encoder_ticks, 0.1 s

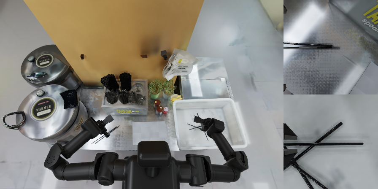R joints 2 -64 18 -96 14 32 66, 339 -479 47, 1 4 -100, 94 -35 0, 17. L joints 23 80 8 -134 41 73 -29, 287 366 142, 9 -11 -99, -78 -63 0, 107. Camera 13 38 1380, 44 2 -90, 2 -100 -2
2066,1319,2250,951,2208,2410,2797,17,2310,2956,2144,519,2509,2877,1718,107

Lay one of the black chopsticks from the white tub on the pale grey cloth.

1995,1251,2371,946,2102,2424,2723,17,2310,2956,2144,519,2509,2877,1718,107
